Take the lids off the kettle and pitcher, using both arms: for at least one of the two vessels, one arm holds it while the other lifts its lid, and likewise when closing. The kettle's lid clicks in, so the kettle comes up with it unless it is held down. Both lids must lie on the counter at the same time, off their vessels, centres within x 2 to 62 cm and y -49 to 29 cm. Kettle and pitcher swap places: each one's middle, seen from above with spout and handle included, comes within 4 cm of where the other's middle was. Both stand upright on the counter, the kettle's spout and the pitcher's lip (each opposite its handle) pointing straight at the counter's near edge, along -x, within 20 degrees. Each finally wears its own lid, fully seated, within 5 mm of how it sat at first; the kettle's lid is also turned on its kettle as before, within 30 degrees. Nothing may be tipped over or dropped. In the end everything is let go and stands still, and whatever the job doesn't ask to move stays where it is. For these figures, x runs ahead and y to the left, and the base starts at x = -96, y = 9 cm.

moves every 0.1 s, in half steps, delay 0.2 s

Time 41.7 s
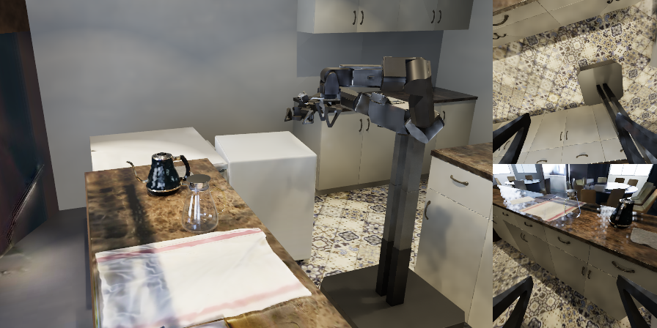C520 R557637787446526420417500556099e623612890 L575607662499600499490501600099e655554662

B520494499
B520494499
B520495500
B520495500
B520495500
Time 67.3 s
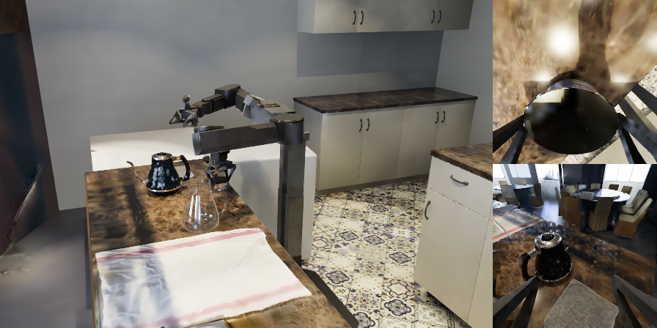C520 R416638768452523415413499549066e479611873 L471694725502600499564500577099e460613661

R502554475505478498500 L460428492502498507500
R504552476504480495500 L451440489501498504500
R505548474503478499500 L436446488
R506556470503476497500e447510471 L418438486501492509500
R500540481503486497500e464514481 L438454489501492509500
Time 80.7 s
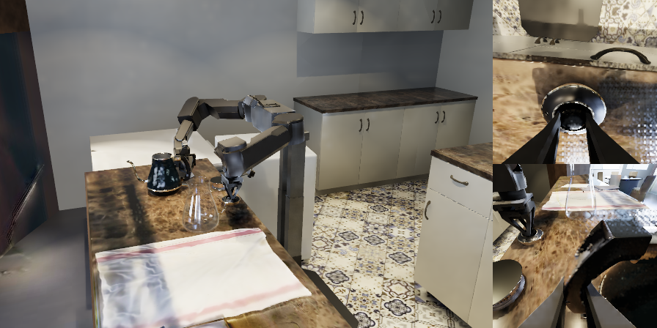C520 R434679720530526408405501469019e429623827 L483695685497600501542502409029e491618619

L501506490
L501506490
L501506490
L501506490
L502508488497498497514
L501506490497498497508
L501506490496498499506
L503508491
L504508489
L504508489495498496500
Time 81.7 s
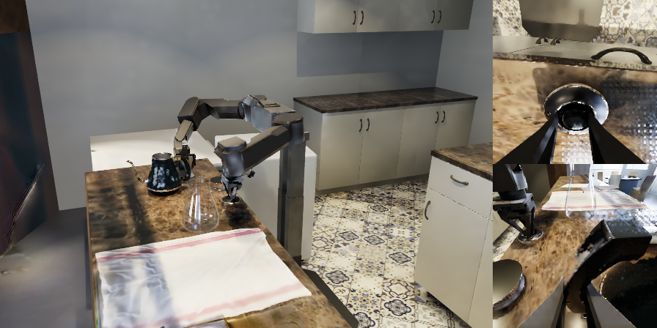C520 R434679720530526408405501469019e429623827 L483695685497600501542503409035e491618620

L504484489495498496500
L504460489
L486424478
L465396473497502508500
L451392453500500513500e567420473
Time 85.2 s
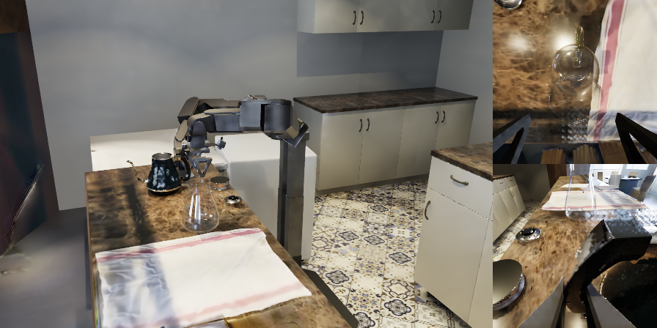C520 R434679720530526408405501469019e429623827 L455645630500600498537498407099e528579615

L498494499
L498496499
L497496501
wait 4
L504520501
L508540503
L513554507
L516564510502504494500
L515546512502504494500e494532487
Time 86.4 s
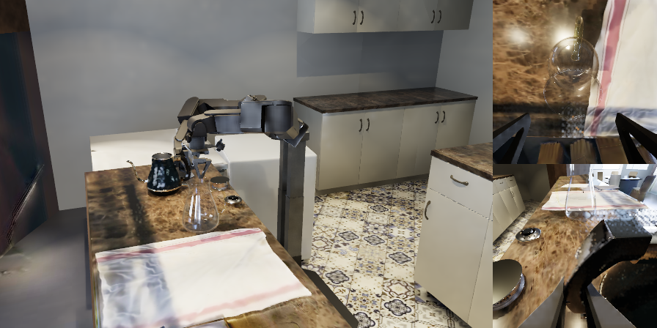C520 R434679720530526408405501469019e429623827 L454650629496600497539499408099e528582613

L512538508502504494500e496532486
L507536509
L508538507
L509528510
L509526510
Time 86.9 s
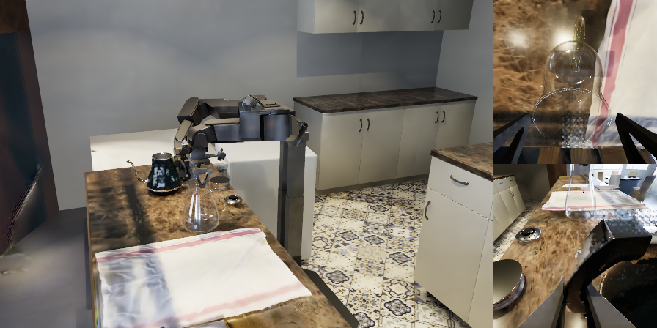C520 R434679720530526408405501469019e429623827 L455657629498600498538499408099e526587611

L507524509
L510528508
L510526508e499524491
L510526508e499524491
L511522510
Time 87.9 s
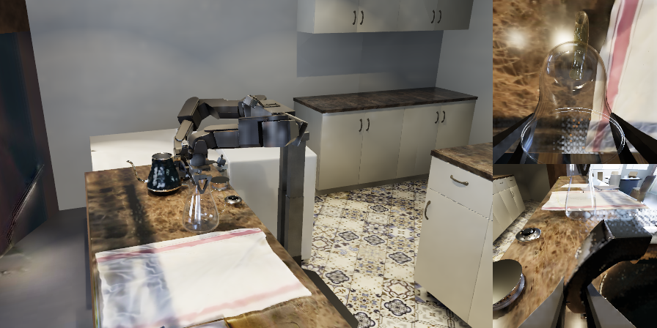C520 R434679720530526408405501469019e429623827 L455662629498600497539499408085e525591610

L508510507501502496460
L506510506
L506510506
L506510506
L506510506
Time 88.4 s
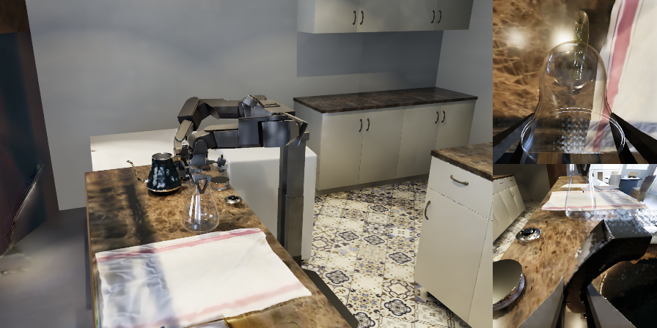C520 R434679720530526408405501469019e429623827 L455662629498600497539499408085e525591610

L506510506
L506510506
L506510506
L506510506
R501480498 L506488506501492496490
R501462496 L506466506503482497490
R498458476 L501448509502478501490
R495456454 L493434508498474506490
R494460428494498504490 L483432513497472509490
R496464408492496504490 L471434522495474513490
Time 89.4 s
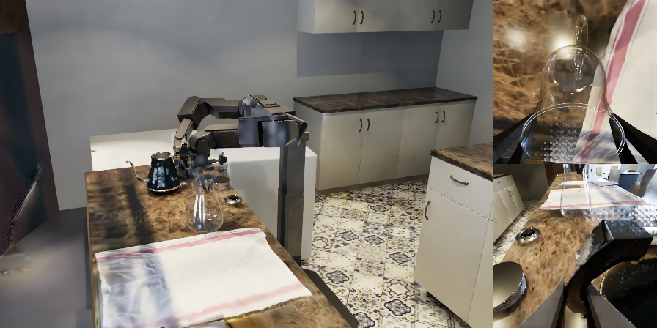C520 R433677719528529408404504472019e428622825 L460661629506600501556497417085e525590610

R494466421492496504490e479510444 L469442521495482515490
R488468426492498504490e482512447 L474452520495482513490
R483474422493502502490 L480460521498476512490e485482512
R485478427495500502490 L479466522499482510490e485482512
R495472422492496504490 L476460519497480509490
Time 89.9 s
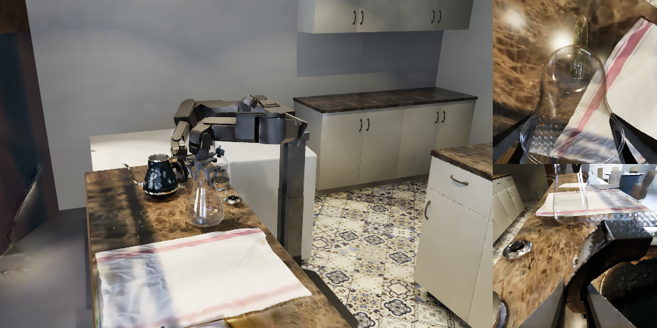C520 R431676701529529409404503471019e423624811 L461658633505600501575497434085e522589612

R492470419493498502490 L473458516495474513490
R488472426493500502490 L474462520500480511490
R487472423492500504490e493514442 L471456509494476511490
R486474419493500502490e494516439 L465444498492466516490
R488474426491500501490 L462442489492472516490
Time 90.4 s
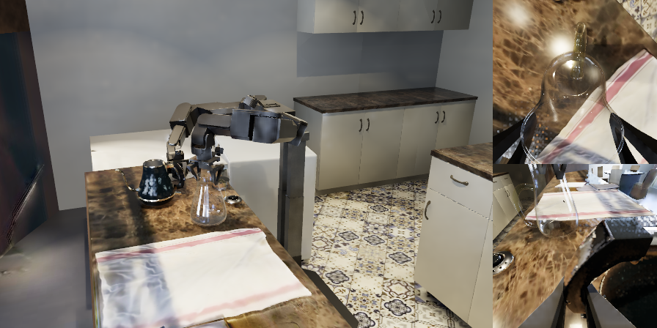C520 R430676687530529409405502470019e421626797 L463659641507600503587495450085e519584615

R495476430493500502490 L460450486490468516490
R491480435493500502490 L474454502493460513490e500410555
R494492445494500500490 L478452501490460509490
R495496460494500500490 L478456496488460509490
R495502479493500502490 L477456498490460509490
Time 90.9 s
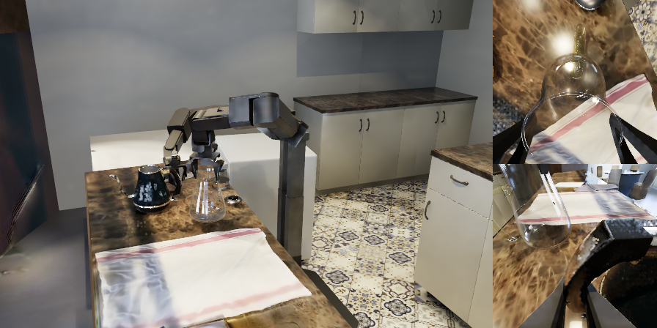C520 R429678674530528409405502469019e420630788 L462656643505600502598496480085e518574620

R495512485 L477462505496460511490
R500506487 L482472504497458509490
R501502490 L492478506497462508490
R503502492 L494476517500464506490
R503502492 L498476518500466506490
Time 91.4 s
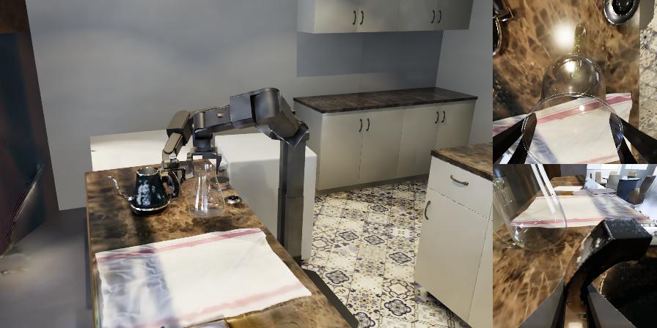C520 R428679673529526408405500470019e420631785 L460653646503600499599497513085e519573621

R503502492 L495476509498480506490e521510488
R503502492 L494472506497482508490e522512486
R503502492 L486472516500474511490
R504502495 L486466521500478511490
R506502496 L490466518499478510490e518510490
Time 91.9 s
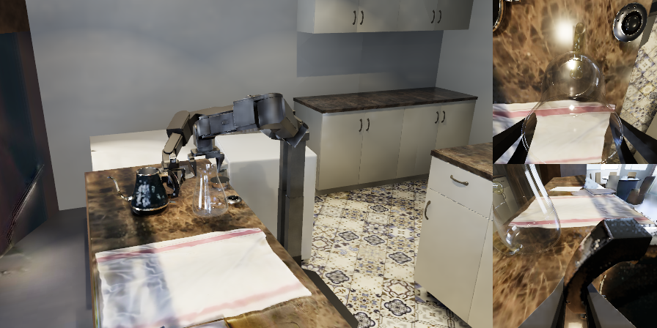C520 R428679673529526408405500470019e420631784 L462654649504600500591496541085e522577618

R505502498 L488462515499470510490e523516483
R503502497 L482466515504478514490
R503502499 L487472512501496509490
L486472504497502508490
L484470503499502510490e507500498
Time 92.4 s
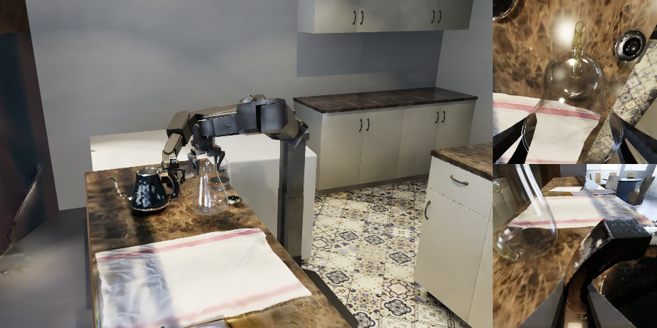C520 R428679672529525408405500470019e420632784 L463654652504600500584497555085e524579616

L483470500500500511490e510500497
L482470502500500511490
L486476497499498508490
L487478495498498506490
L489482496498500506490
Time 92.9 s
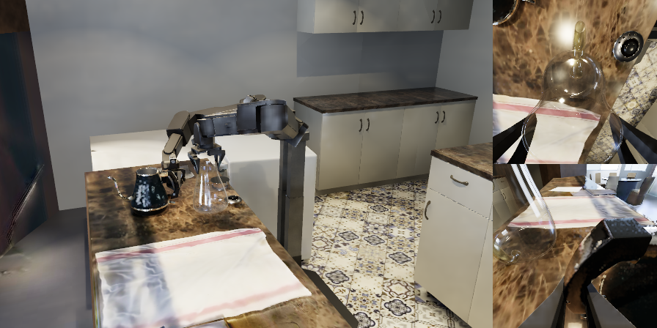C520 R428679672529525408405500470019e420632784 L462652652503600500584498554085e524580615

L491488497
L494494498
hold
hold
hold
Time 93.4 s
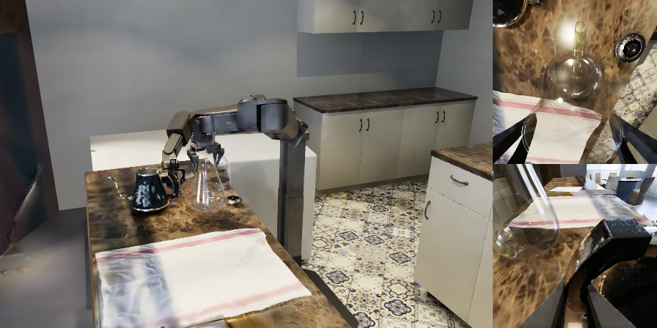C520 R428679672529525408405500470019e420632784 L461650652500600499584500554085e525579615

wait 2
R502500501501500498536
R500498500501500498536
R500498500500500500531
R498492499499500502511
R498492499
R498494499
R496494499
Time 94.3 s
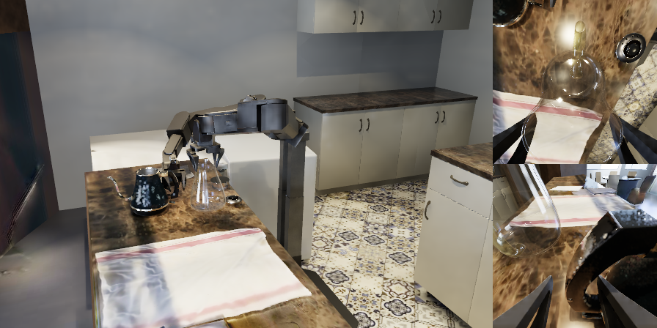C520 R428680672529526408405501470052e420631786 L461650652500600499584500554085e525579615

R491488520
R486484540
R478480564508504503500
R466482579516510503500 Le503516491
R480482557510508501500 Le504520489
R493488555513506505500e505482559 L501506522504494499490
R502494566522508504500e508478567 L505514534501490496490
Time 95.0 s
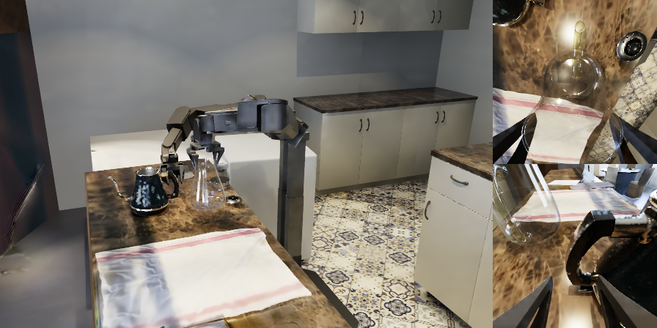C520 R423675683525532409404499473052e420626795 L460648652498600498584502554085e524579615

R500482572518510502500 L508512543500496494490
R493474574520510505540 L507508564498496493490
R504478573522508504540 L503506582498492495490
R509486571520508503534 L506504579497496497490
R511494572520508503515 L501498577499492497490e453486526
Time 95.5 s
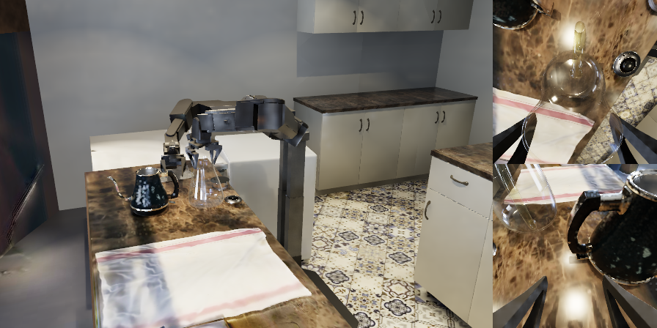C520 R422673700515553416402500482089e423619810 L458650663499600500574501567085e519577619

R515494573523508502506e522480563 L494496576499486497490e447486530
R517490574521508501500e524482564 L491500581499488497490
R517486574519510500500 L488508583499486496490
R516480574520510503500 L484510575499482496490
R520482571520508503500 L479508567499482496490
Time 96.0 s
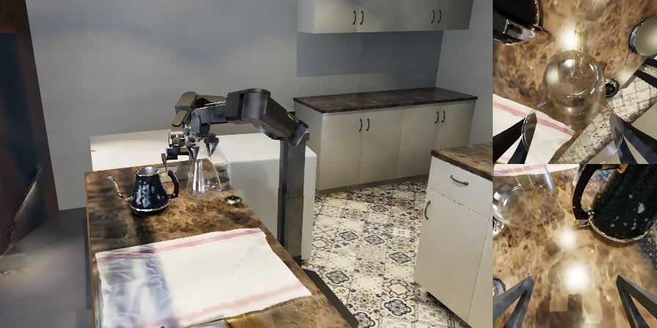C520 R424671716507569428400500491098e428612823 L453648680498600499560501580085e506572628

R525492574522510499500 L470506561499480496490
R526496577524510498500 L459504556499476497490e432518537
R523492572522508499500 L456504548501476498490e437528529
R522492571521510501500e533492552 L454502547505476498490
R522494576523510500500e535496552 L451500542503472497490
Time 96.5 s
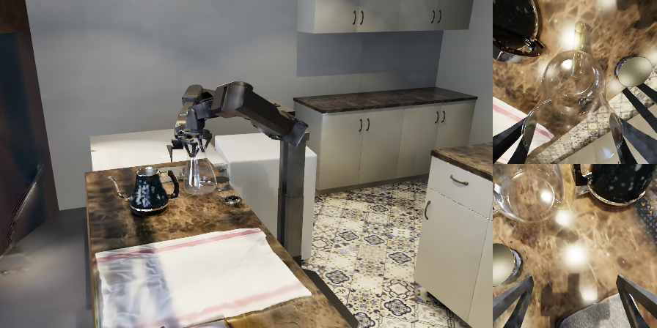C520 R427669732501581442400500498098e434606833 L446648692498600498544503590085e493571639

R524490570518510496500 L451500538503476499490e445532529
R521486567518510498500 L447500536503474499490e445542523
R519484572522510499500 L447504536505472498490
R522488569520510498500 L451504531503474497490
R522494569520510497500 L446500534503474499490
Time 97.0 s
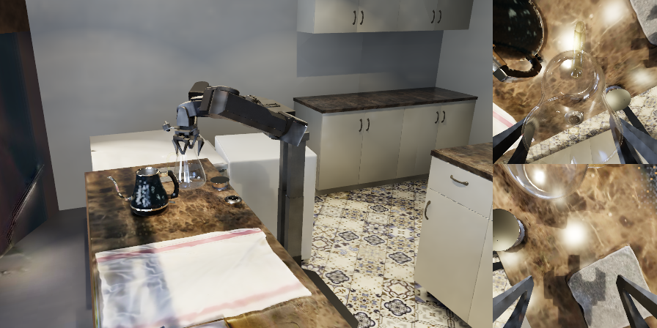C520 R431667751496592462400500508098e442603844 L433648701499600497519503598085e480576648

R525496574523510495500 L443500531505472498490e456534535
R522494571520510497500 L446502528505474498490e457538532
R522492571521512495500 L447506530507472498490
R523494574524512493500 L447504530503470497490
R521494562518510496500 L451502530503474497490
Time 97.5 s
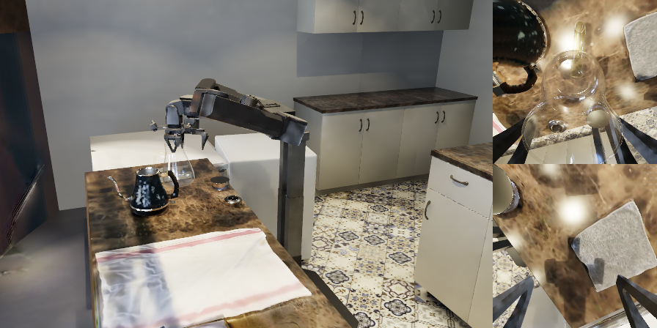C520 R435665768497598483401500517098e450601852 L419648707498600498496502600085e471580659

R521494560517510495500 L450512529503468497490
R522496563517510493500 L448524526503460497490
R515498541510508495500 L465522515505474498490e471538528
R512500527506506496500 L478530514505478498490e475544517
R511500523508502496500 L490536511506474496490
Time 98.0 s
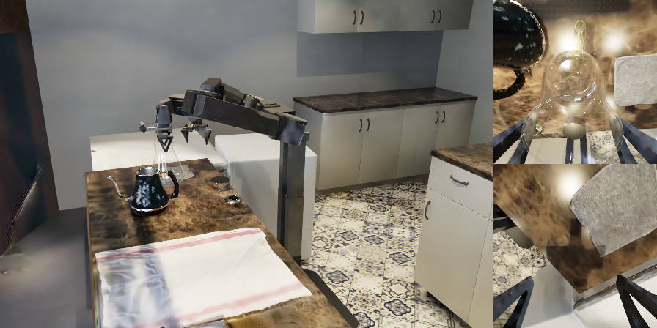C520 R438663781499600497403499524098e456600858 L408651714497600497471502596085e464585669

R511500523505504498500e518488510 L488540511504476495490
R510502514e514486507 L494538513504488495490
R507502509 L502528511503494497490
R509506505 L504524508503496497490
R509504505 L504520506
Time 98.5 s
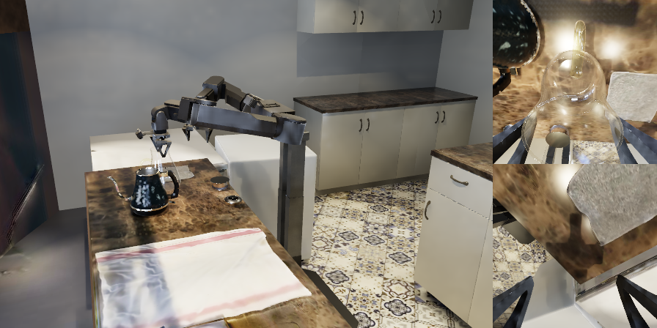C520 R439663784498600500403498525098e459599859 L405657714498600498458501591085e460592672

R509504505 L504518506
R507506505 L504518506
R505504504 L504520506
R503502503 L506522506
L506520506
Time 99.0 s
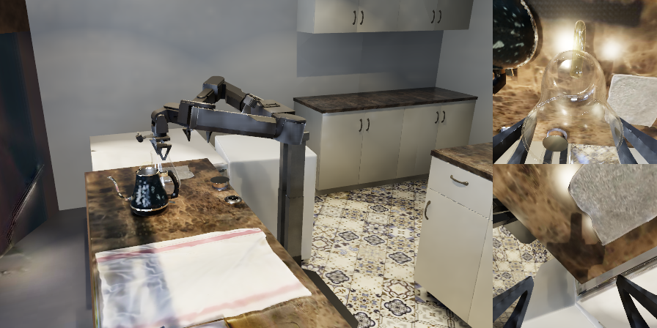C520 R439663784499600500403499526098e459599859 L405660714498600498458501591085e460594672

L509520505
L509520505
L509520503
L509520505
L511520504
L509518503
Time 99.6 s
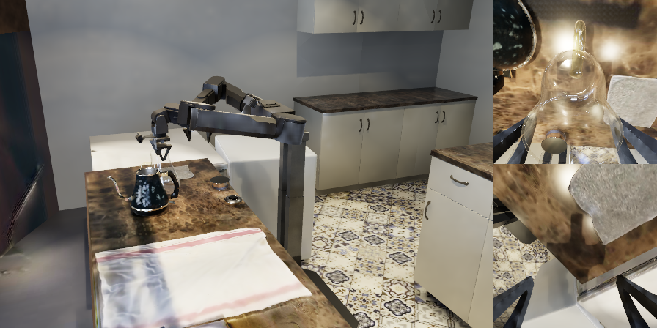C520 R439663784500600500403500526098e460599860 L404660715497600499457500590085e459595672

L508514503
L508514503
L506512500
L506512500
L504510499
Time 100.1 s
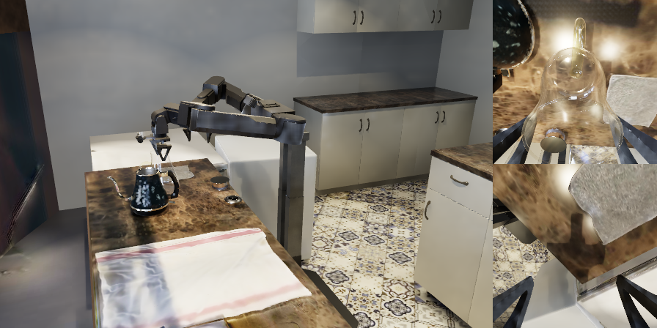C520 R439663784500600500403500526098e460599860 L405661715498600500457500590085e459596672

L503506499
L503506499
R509504486 L501506498500498500517
R517510470 L503506499500498500517
R532518452 L501482498500500500515
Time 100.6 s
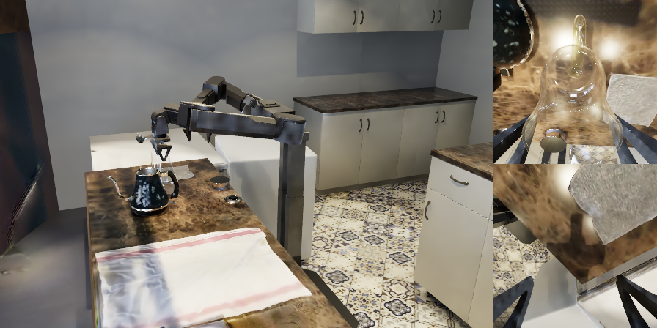C520 R440664783499600499404500529098e457598857 L405662715499600500457500590090e459595672

R539522437503492499500 L499450502
R532514456503490499500 L494452498
R531514458503492499500 L492440493497500508500
R531516447 L499440491
R541520436503490499500 L496434488497502503500
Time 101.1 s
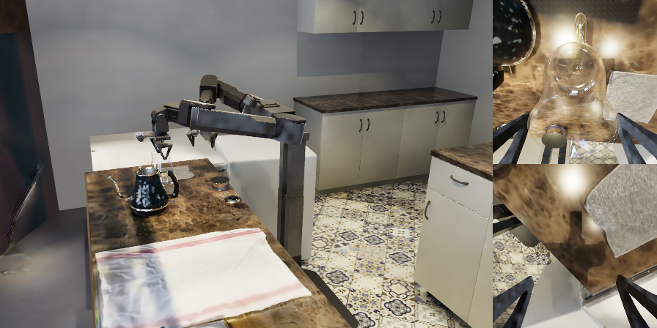C520 R445667774499600499405500530098e447596847 L406658715500600500457500590099e460593672

R544520435503488499500 L494444462498504506500
R542518434500492500500 L497460435498504506500
R542518432500492500500 L502470416499502502500
R542516432500490500500 L502476414
R541516431499492502500 L503482423497504503500
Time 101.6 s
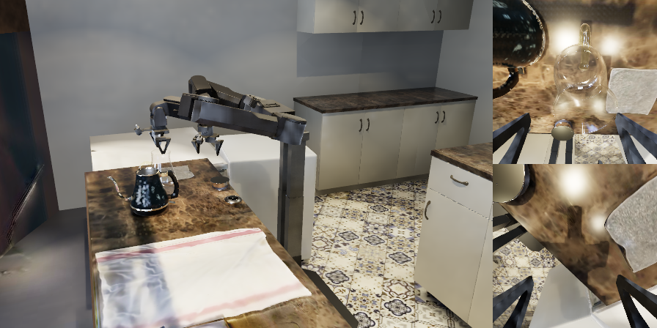C520 R455674758501600501404500529098e432596824 L406650704501600501461500592099e464587666

R542518432497492501500 L504488421497506503500
R544518433498492499500 L505488417499504504500
R541518436499494497500 L505486417499504504500
R537514437498492499500 L505486424499504504500
R521506457 L502484452
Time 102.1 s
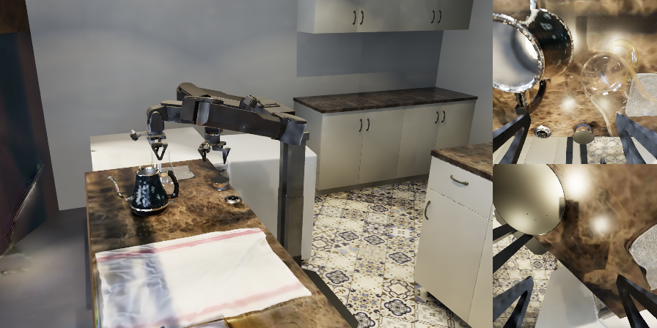C520 R465679745500600501404500527098e423601800 L407651686501600501467500594099e470587654

R515504463 L503482461497502503500
R511504463 L502482465497504503500
R518508460 L503482456
R514504465 L499482460
R510502472 L500480468498500506500
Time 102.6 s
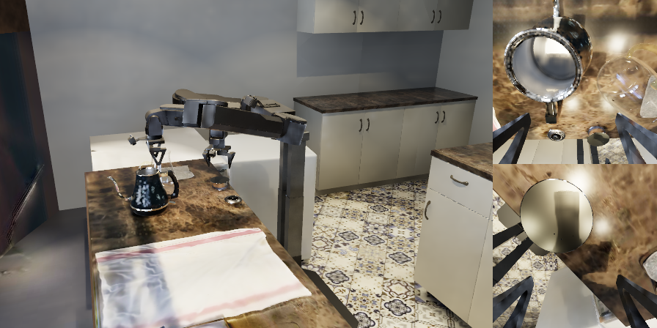C520 R468681739500600501403500525098e421605787 L408652678501600500469500595099e473587648

R507500473 L500480477
R507502475 L500480477e517478495
R507502475 L500482477499502504500e514476496
R507500475 L500478477
R507500475 L498478474
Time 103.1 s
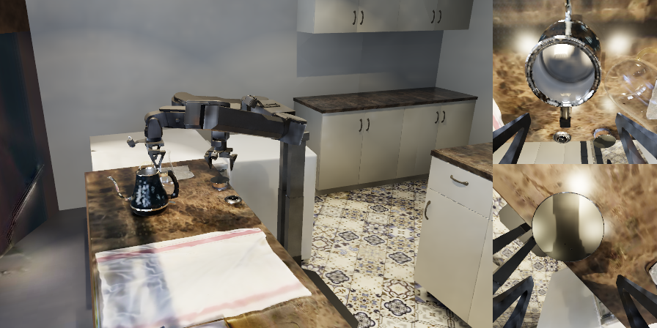C520 R470682736500600502403500525098e421608781 L408653673501600500471500596099e475587645

R505500479 L498480480
R504498482 L496478486
R502496484e502492488 L497478490
R502496484 L496478492
R497496484 L496478492
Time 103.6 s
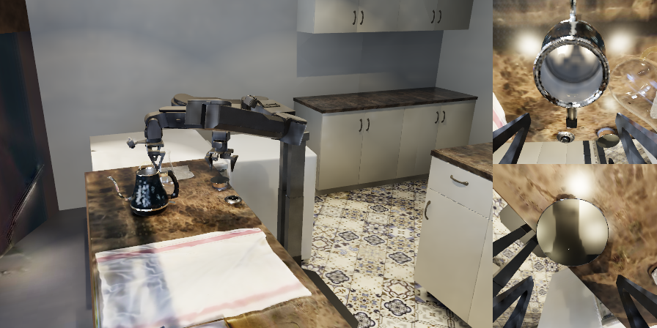C520 R471683735501600502403501526098e421608779 L408653671501600500471500596099e477586644

R497494484 L496478492
R498494489 L498484493
R499496491 L499492496
R499498496 L499498497
L500498500
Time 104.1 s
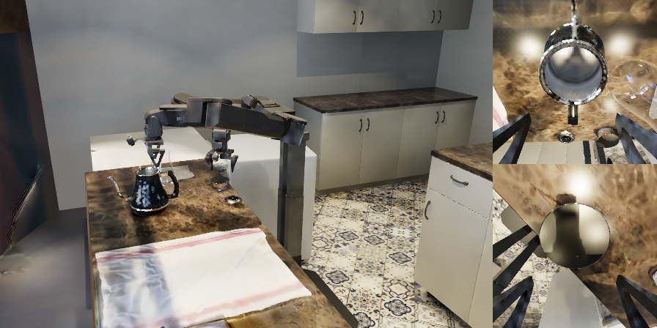C520 R471683733500600501403500525098e421608777 L408650670499600500470500595099e477584644

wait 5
R500524500 L498518499500502500500
R499548497 L496538499500504500500
R501564503 L498556499
R504566506506502496500 L501568498502502494500
R497544490 L498568499502502494500
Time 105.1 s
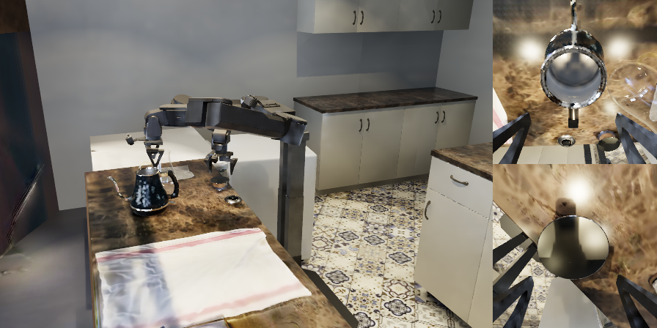C520 R470690731499600498403500525098e421611775 L406653670497600499472500596099e477586644

R494528481 L492554497
R493514483 L494536498
R495508485 L489524496
R496506488 L484518498
R496504482 L482518498
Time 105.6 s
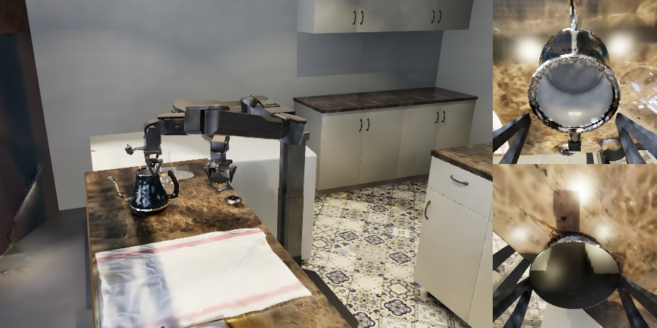C520 R469693727500600499403500526098e421615772 L405660669497600499473500596099e475590643

R496504488 L486520504
R499502496 L488520504
L488518504
L486518504
L486518504
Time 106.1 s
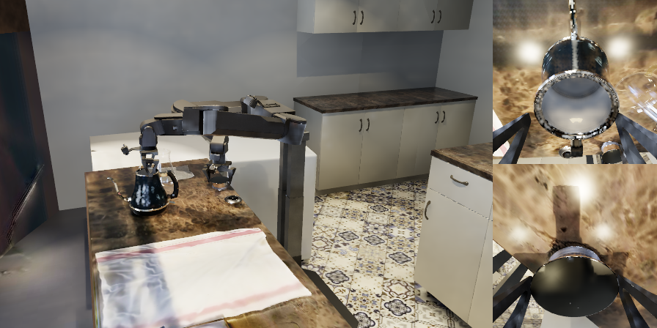C520 R469694724500600500403500526098e422615771 L401659667497600500472500596099e473591645

L490520505
L495520507
L501522509
L501522509
L501522509
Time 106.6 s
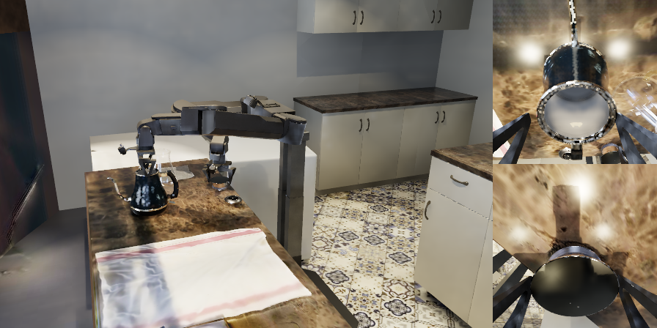C520 R469694724500600500403500526098e422615771 L399659667497600500472500596099e472592646

R502502501500500500460 L501516509
R500502500500500500460 L501506504
R500500500500498500460
R499500502500500500460
R499502502500500500460
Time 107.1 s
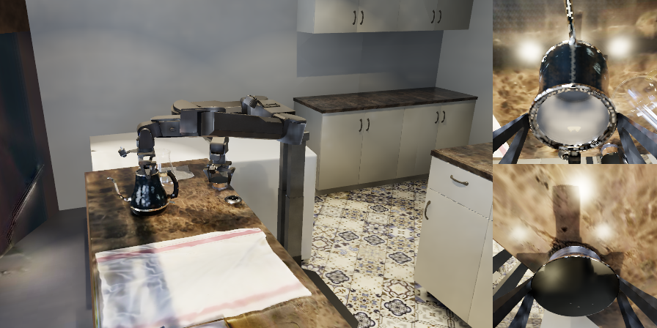C520 R469694724500600500403500526089e422615770 L400662668498600500473500596099e471593647

L499500502500500500460
L499500502500500500460
L499500502500500500460
L499500502500500500460
L500500500500500500460
